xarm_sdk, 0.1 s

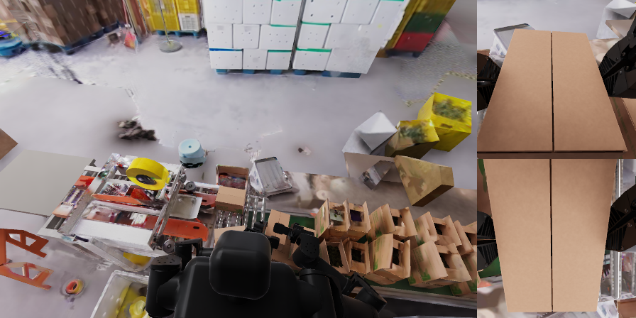R 372 -263 295, 40 5 -92, 90 -22 38, 0. L 404 -123 295, 63 -36 -69, -69 16 -71, 0. Camera -78 -1 1472, 63 4 -78, 8 -100 1
right.set_servo_cartesian([371.6, -263.1, 294.6, 157.4, -7.5, 79.6])
right.set_gripper_position(0)
left.set_servo_cartesian([404.0, -122.6, 295.0, -134.2, -8.2, -111.6])
left.set_gripper_position(0)

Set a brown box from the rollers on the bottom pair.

right.set_servo_cartesian([356.2, -259.9, 275.8, 157.0, -8.5, 81.2])
left.set_servo_cartesian([379.9, -151.4, 279.2, -133.8, -9.7, -114.0])
